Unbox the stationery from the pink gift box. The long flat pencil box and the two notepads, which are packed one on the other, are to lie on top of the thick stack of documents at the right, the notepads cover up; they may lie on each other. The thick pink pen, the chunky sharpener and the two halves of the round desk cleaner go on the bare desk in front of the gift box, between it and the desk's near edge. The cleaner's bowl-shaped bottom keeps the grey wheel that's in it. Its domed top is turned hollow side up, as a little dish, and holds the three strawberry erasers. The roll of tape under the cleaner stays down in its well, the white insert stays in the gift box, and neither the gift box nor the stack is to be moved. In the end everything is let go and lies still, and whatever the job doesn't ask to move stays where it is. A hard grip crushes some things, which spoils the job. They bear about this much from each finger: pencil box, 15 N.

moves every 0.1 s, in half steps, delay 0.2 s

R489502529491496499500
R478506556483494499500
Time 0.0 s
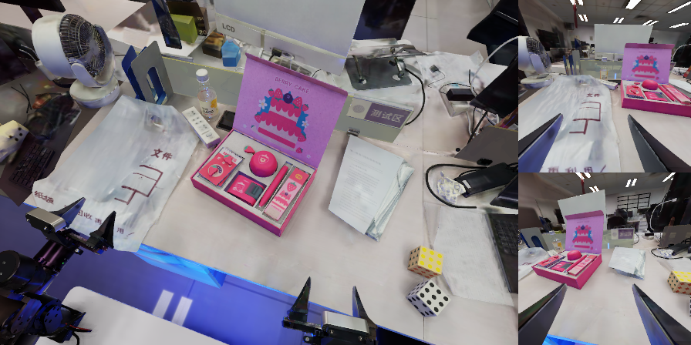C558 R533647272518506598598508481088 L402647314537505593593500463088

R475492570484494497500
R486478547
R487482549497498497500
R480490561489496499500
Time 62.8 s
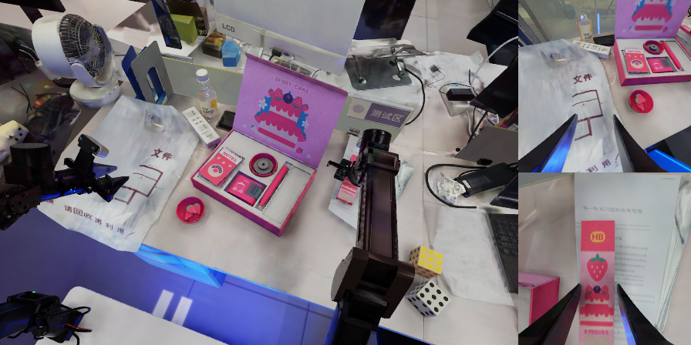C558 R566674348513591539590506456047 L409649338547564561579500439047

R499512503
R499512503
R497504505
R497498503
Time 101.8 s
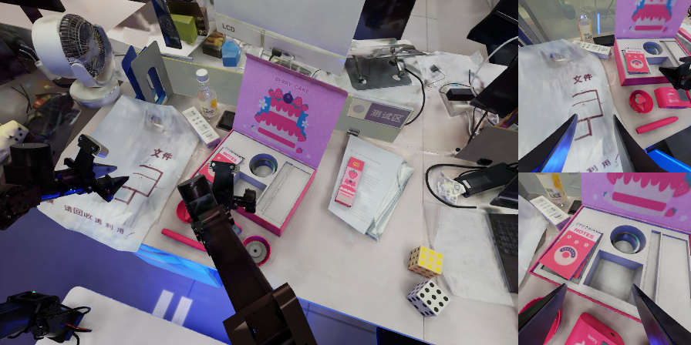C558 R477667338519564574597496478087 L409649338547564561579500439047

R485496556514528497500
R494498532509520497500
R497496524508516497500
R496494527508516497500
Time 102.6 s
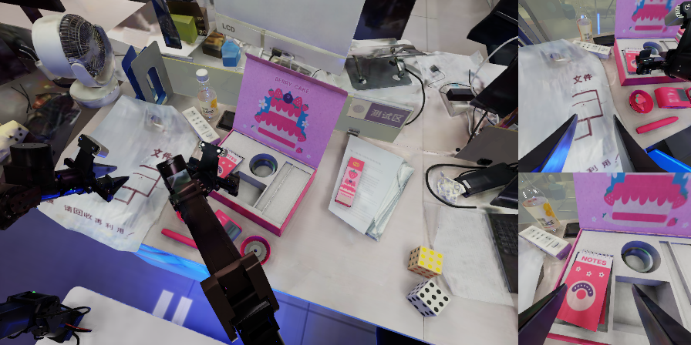C558 R470667354537555575590499457087 L409649338547564561579500439047

R500496513505510496500
R500494513506510498500
R501494510506510498500
R503496508503508497500
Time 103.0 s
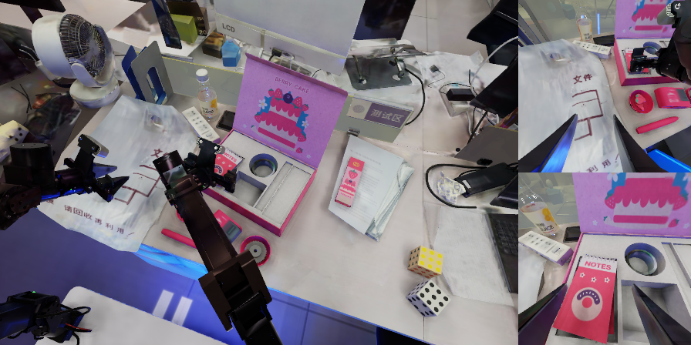C558 R469667358540553575588500453087 L409649338547564561579500439047

R503496503503506497500
R506496498
R506492498
R504492499
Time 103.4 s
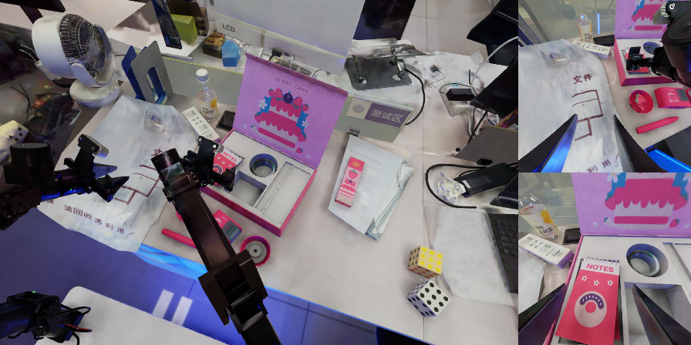C558 R469668359542552574587500451087 L409649338547564561579500439047

R504490501
R503492501
R502494499
hold
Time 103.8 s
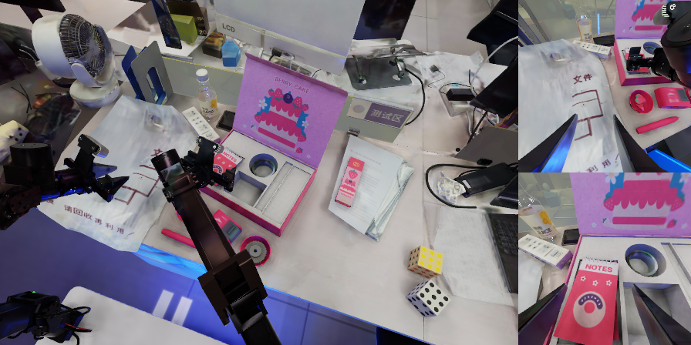C558 R469667359543551574586499450087 L409649338547564561579500439047

hold
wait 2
R496510506
R492518509
R491524509
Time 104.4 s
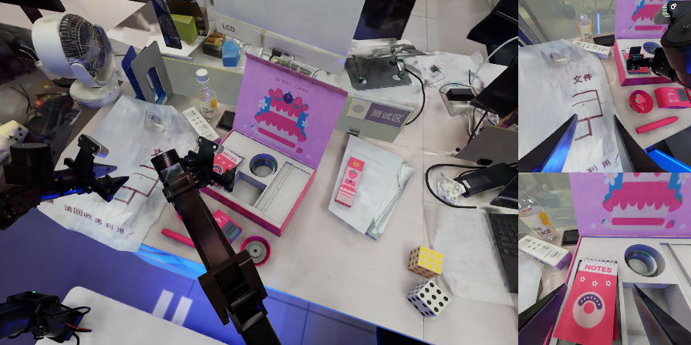C558 R469667359544551574586500449087 L409649338547564561579500439047

R494530506
R497526503
R499522503
R499522503
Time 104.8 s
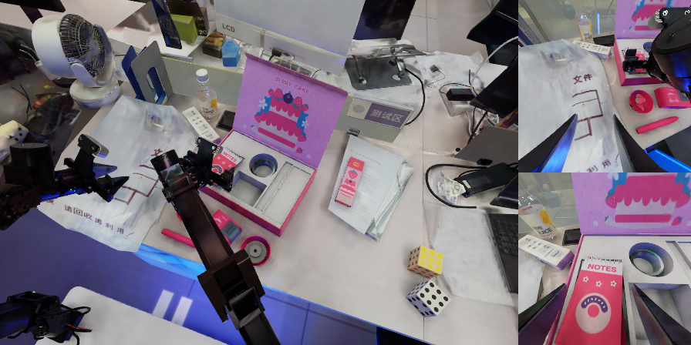C558 R468670360544551574586500449087 L409649338547564561579500439047

R499524503
R499524503
R501518502
R500512500
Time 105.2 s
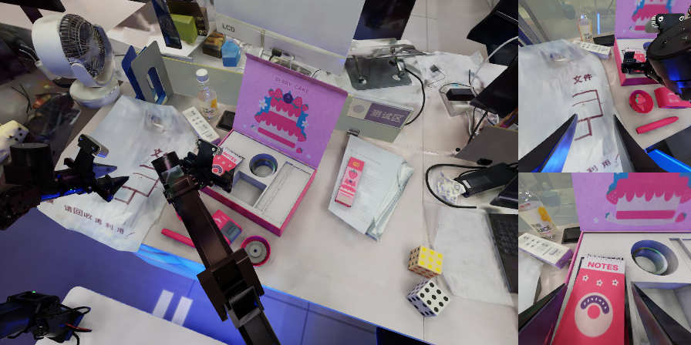C558 R467672361544550575586501449087 L409649338547564561579500439047

R500508500
R500510500
R500510500
R500508500
hold
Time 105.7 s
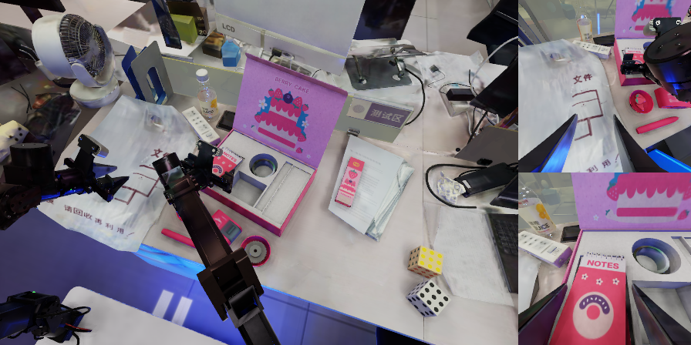C558 R467673361544551574586500449087 L409649338547564561579500439047

hold
hold
R500500500500498500474
R501500502500498500474
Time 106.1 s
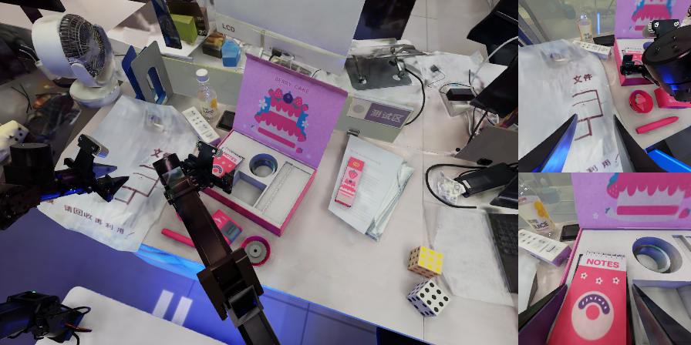C558 R467674361544551574586500449087 L409649338547564561579500439047

R500498500498498501484
R500498500498498501484
R500498500498498501484
hold
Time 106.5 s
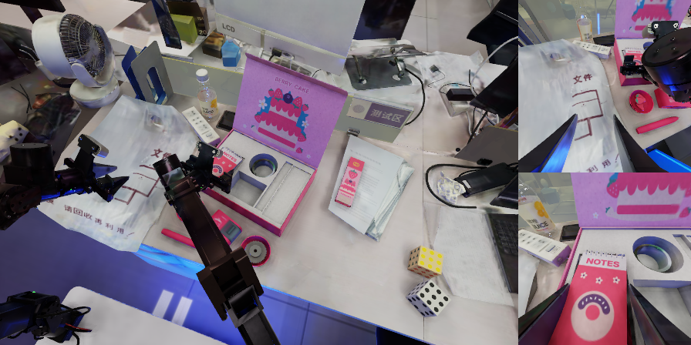C558 R467675361544551574586500449078 L409649338547564561579500439047

hold
hold
hold
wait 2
R501476497
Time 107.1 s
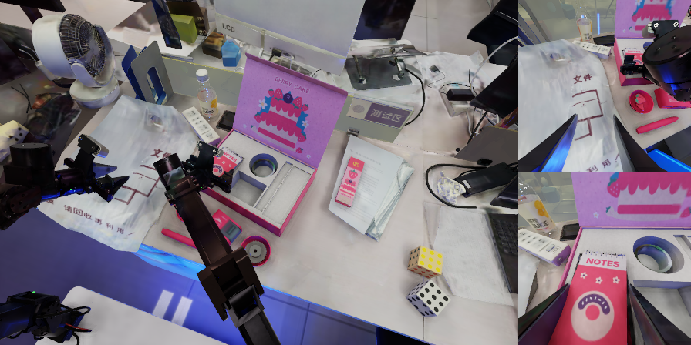C558 R467674361543551574586500450078 L409649338547564561579500439047

R503450497
R527444487
R551450477
R567466474
R570478477507500502490
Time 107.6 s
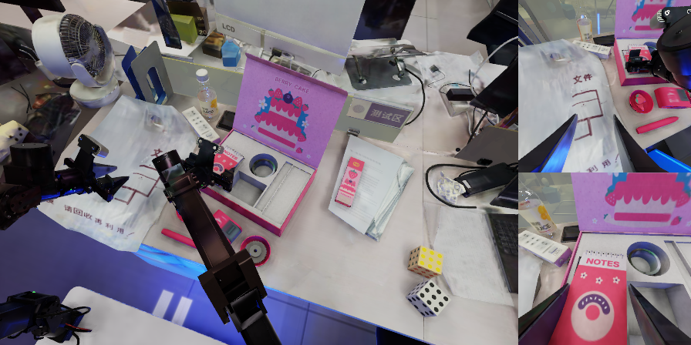C558 R470668358542553573587498451078 L409649338547564561579500439047

R568482475505500503490
R539484489508500504490
R540486489507500502490
R551492481505498503490
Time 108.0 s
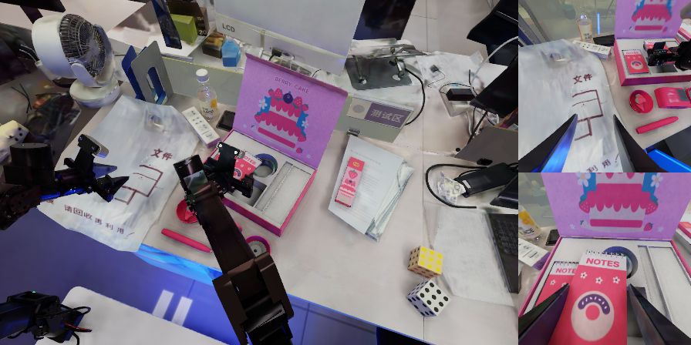C558 R484665352543553573587499450078 L409649338547564561579500439047

R568490477
R547486491507500502490
R548488492
R551494483503496501490
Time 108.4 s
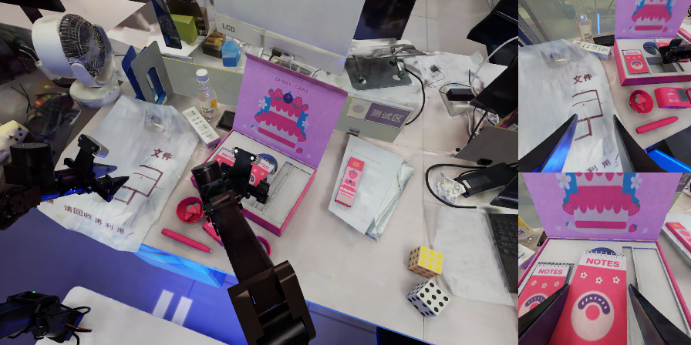C558 R494665348541553574587500451078 L409649338547564561579500439047

R569494479
R548490492
R548492492507500502490
R549496484505496503490
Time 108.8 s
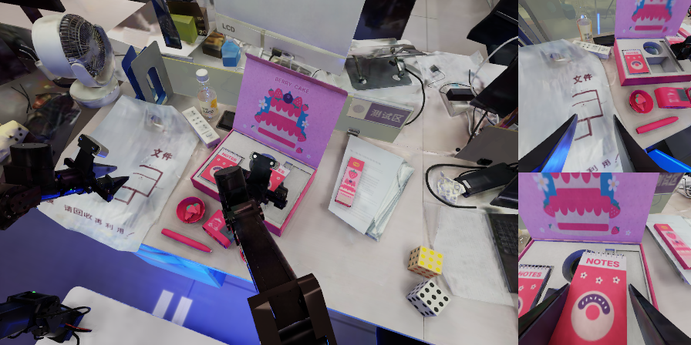C558 R505664343540554574588500452078 L409649338547564561579500439047

R568494482
R550490492
R546492491
R550496486
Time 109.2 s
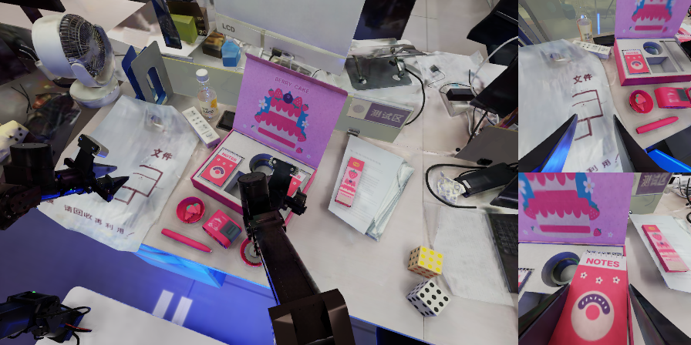C558 R516664339539554574588501453078 L409649338547564561579500439047

R570496481503498501490
R550492492
R545494496
R553496493504496501490
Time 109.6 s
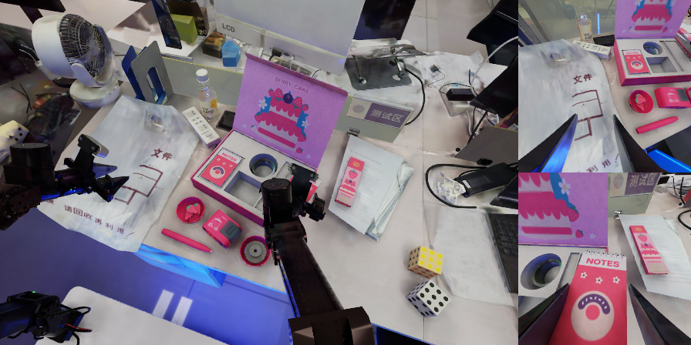C558 R527664335539555574588501453078 L409649338547564561579500439047

R573496491
R552492498
R546494504
R555496507505496503490
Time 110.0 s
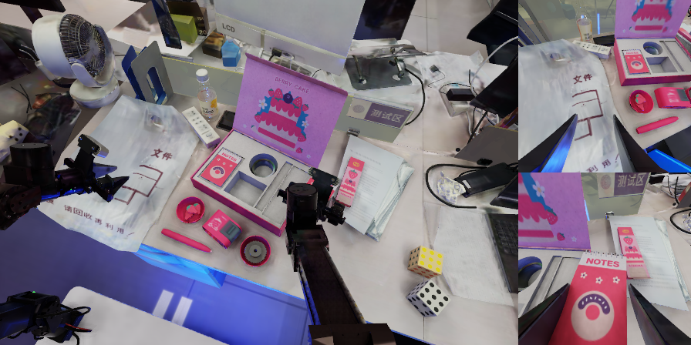C558 R538665333538555574588502453078 L409649338547564561579500439047

R576496506
R553496508
R546496516504496499490
R555498526502494499490
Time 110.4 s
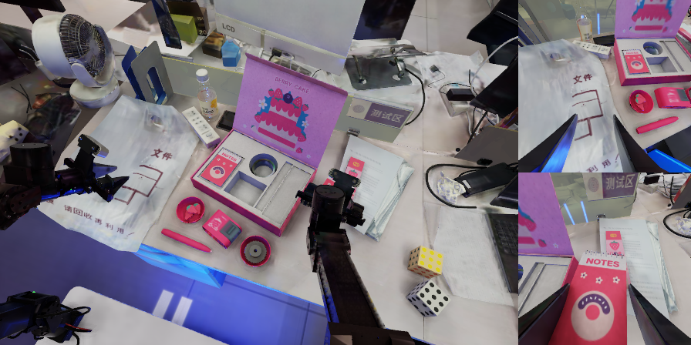C558 R549665332537555575589504454078 L409649338547564561579500439047

R575498528
R551500519
R542504526
R549504539501496502490
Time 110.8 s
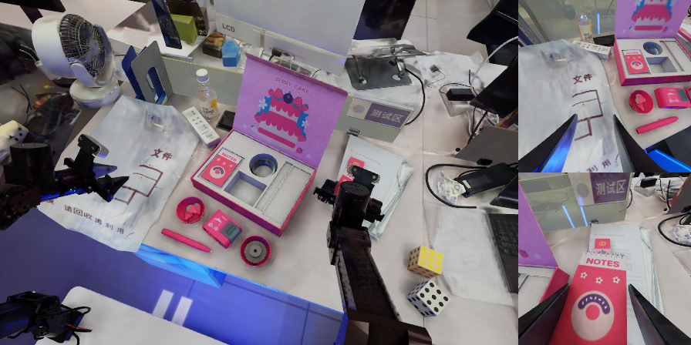C558 R560664335536555576589504455078 L409649338547564561579500439047

R567504543
R547504527
R542504530502496499490
R546504544
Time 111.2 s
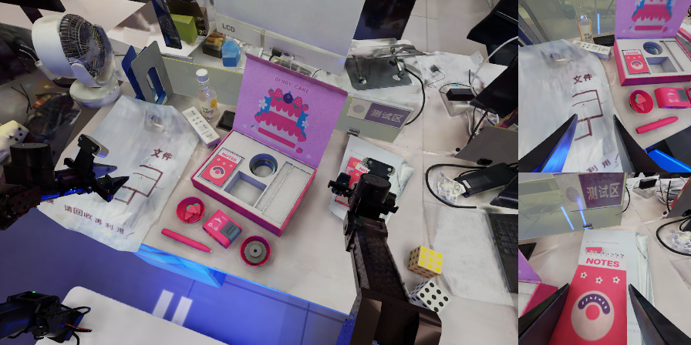C558 R570665340535555576589505456078 L409649338547564561579500439047

R561504551
R546506531
R542506532501498502490
R546506544
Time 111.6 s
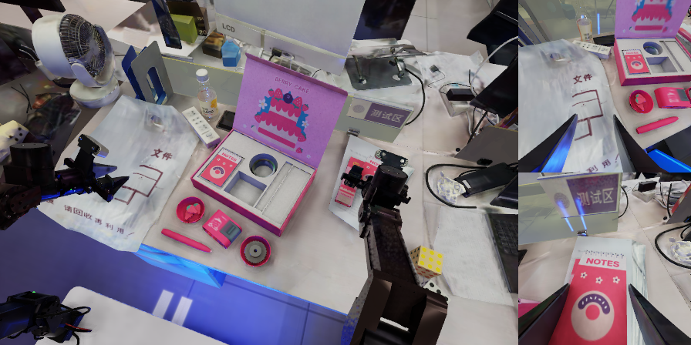C558 R580665347534555577590505457078 L409649338547564561579500439047

R561508549
R543510528
R528528520498498501490
R520538521
